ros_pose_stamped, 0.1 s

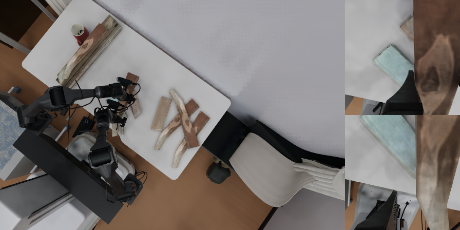R 236 -13 115, -1 -1 -100, 29 -96 1, 99. L 361 21 104, -1 0 -100, 30 -95 -1, 60. Camera 356 -325 1443, 7 5 -100, 59 -81 0
right_pose: {position: {x: 0.2359, y: -0.0128, z: 0.1151}, orientation: {x: 0.989, y: 0.147, z: -0.004, w: 0.004}}
right_gripper: {position: 0.0990}
left_pose: {position: {x: 0.3612, y: 0.0215, z: 0.1036}, orientation: {x: -0.989, y: -0.150, z: 0.007, w: 0.003}}
left_gripper: {position: 0.0602}

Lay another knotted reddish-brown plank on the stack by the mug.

right_pose: {position: {x: 0.2457, y: -0.0404, z: 0.1319}, orientation: {x: 0.986, y: 0.167, z: -0.005, w: 0.008}}
right_gripper: {position: 0.0994}
left_pose: {position: {x: 0.3669, y: 0.0428, z: 0.1107}, orientation: {x: -0.990, y: -0.140, z: 0.007, w: 0.004}}
left_gripper: {position: 0.0200}
